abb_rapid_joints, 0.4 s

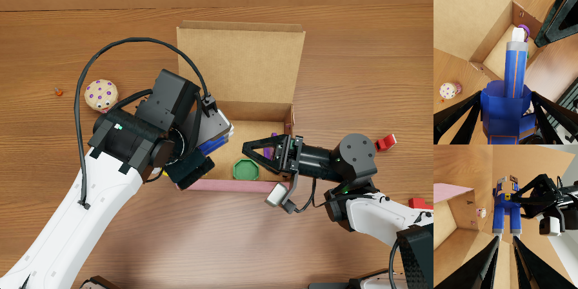R joints 15 88 22 65 -62 -99, 272 -28 208, 24 97 0, -17 4 98, 20. L joints -29 82 79 -67 5 27, 267 83 225, 27 -24 -93, -83 -56 -9, 74. Camera 23 42 902, 35 -1 -94, -3 -100 0
T_ROB_R: MoveAbsJ [15.0,87.5,22.3,65.2,-62.2,-99.4], vmax, fine, tool0;
T_ROB_R: g_MoveTo 20.4;
T_ROB_L: MoveAbsJ [-29.0,82.3,79.2,-66.7,4.6,26.7], vmax, fine, tool0;
T_ROB_L: g_MoveTo 74.2;

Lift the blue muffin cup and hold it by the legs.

T_ROB_R: MoveAbsJ [15.0,87.6,22.4,65.2,-62.2,-99.2], vmax, fine, tool0;
T_ROB_R: g_MoveTo 81.7;
T_ROB_L: g_MoveTo 33.4;
